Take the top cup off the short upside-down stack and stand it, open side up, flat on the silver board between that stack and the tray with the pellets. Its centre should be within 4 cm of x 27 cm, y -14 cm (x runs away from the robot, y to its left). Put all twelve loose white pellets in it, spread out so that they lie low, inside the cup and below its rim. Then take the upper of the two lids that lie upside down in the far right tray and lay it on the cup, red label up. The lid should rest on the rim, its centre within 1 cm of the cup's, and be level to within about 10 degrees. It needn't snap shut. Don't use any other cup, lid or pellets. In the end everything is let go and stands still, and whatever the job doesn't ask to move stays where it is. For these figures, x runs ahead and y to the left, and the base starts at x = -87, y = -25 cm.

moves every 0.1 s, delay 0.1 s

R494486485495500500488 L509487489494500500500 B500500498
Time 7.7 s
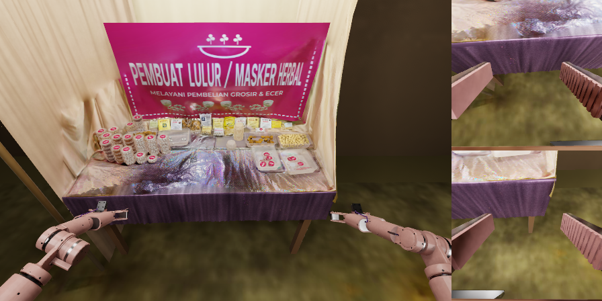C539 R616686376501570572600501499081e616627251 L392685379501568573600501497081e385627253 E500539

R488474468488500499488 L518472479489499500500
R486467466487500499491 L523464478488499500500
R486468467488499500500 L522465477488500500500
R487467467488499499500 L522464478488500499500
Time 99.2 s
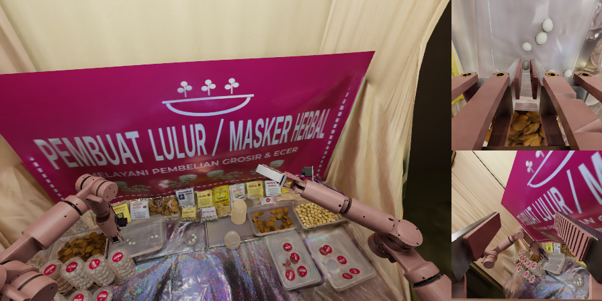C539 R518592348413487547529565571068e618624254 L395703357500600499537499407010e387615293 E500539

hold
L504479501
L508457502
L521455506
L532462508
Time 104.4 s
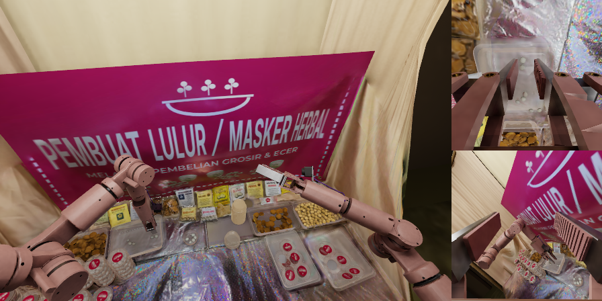C539 R518592348413487547529565571068e618624254 L430689362503600500529500404021e405609301 E500539

L496528501e504496504
L497517499500501501500e501499501
L499506499e500500500
hold
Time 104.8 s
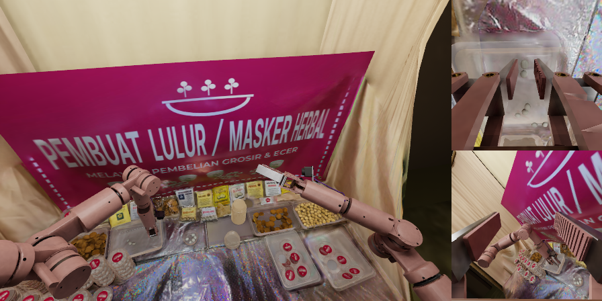C539 R518592348413487547529565571068e618624254 L429699362501600500528499404021e406607302 E500539

hold
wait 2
L500501501
L500502501
L500503500
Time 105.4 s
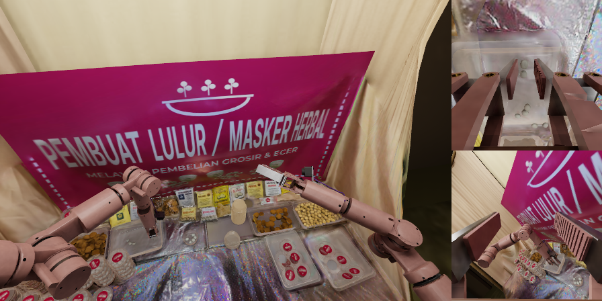C539 R518592348413487547529565571068e618624254 L429700362500600499528499404021e406607302 E500539

L500503501
L499502501
L500502501
L500503501
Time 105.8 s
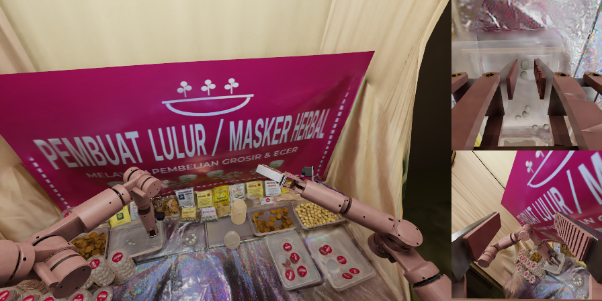C539 R518592348413487547529565571068e618624254 L429701362500600500528500404021e406607303 E500539

L500503500
L500503500
L500503500
L500502500
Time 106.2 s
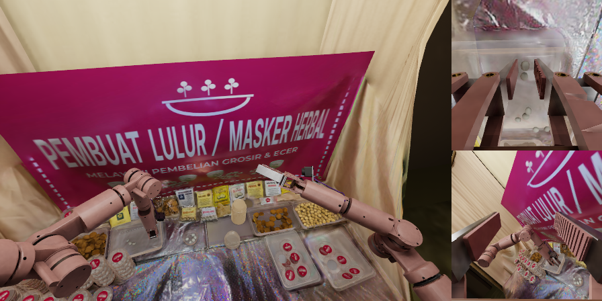C539 R518592348413487547529565571068e618624254 L429702362500600500528500404021e407607303 E500539

L500502500
L500503500
L500502501
hold
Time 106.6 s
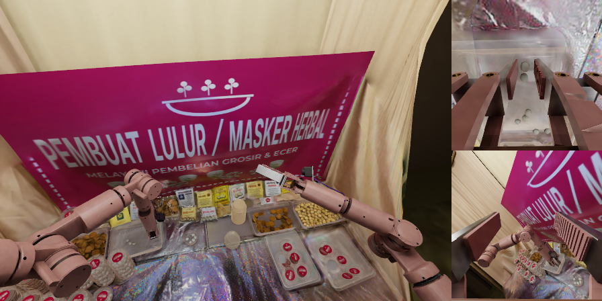C539 R518592348413487547529565571068e618624254 L429703362500600500528500404021e407606303 E500539

hold
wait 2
L500500500500500500495
L500500499500499500495
L500500500500499500495
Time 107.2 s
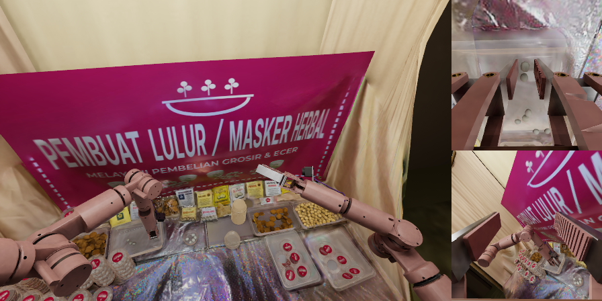C539 R518592348413487547529565571068e618624254 L429703363500600500528500404020e407606303 E500539

L500500500500500500490
L500500500499500500491
L500501500500500500493
hold
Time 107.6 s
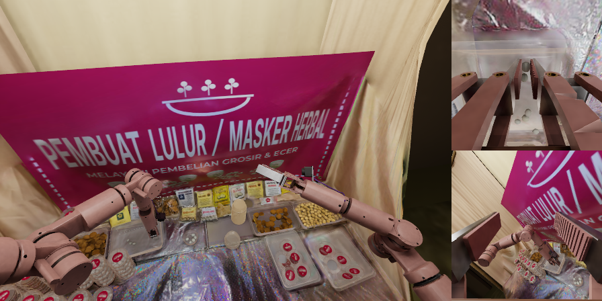C539 R518592348413487547529565571068e618624254 L429703363500600499529499404011e407606304 E500539

hold
hold
L501481501
L502463501
